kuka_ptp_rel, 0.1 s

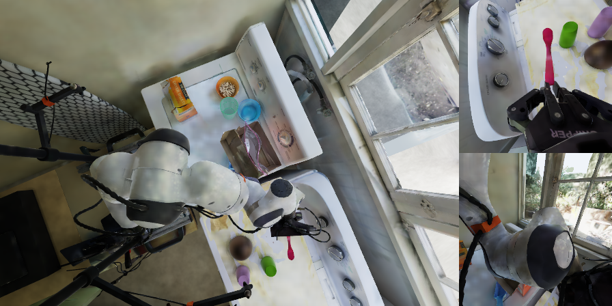R joints 7 28 -42 -125 -38 163 -62, 497 -387 178, 3 -56 -83, -93 30 -23, 16. Camera 358 -79 1171, 3 7 -100, 92 -40 0

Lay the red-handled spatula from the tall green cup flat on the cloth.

PTP_REL {A1 -4.90, A2 2.43, A3 2.75, A4 1.89, A5 -0.50, A6 2.13, A7 -5.82}
GRIP(0.2)
